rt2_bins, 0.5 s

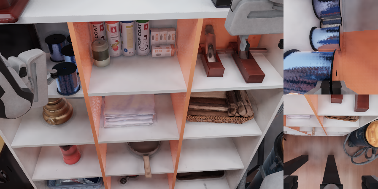R 327 -300 619, 1 -1 -100, 1 -100 1, 78. L 540 279 398, 73 -63 -26, 20 -17 97, 3. Camera -141 10 907, 74 -4 -67, -6 -100 -1

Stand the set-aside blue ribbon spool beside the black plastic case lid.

0 128 128 128 128 128 128 0 126 130 138 112 110 128 255
